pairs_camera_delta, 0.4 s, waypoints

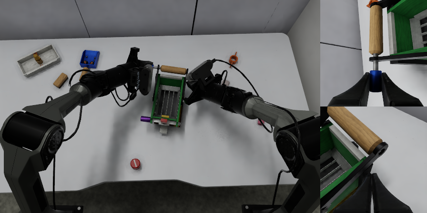R 103 -76 877, -48 -28 83, 77 -59 24, 0. L -39 -132 860, 61 -30 73, -12 88 46, 17. Camera 853, -1 -40 -92

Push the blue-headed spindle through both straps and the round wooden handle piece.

R: position x=+0 y=+0 z=+0 rotation rx=+0.2 ry=+0.0 rz=+0.2 | L: position x=+11 y=+3 z=+0 rotation rx=+0.1 ry=+0.3 rz=-0.2 grip=-17
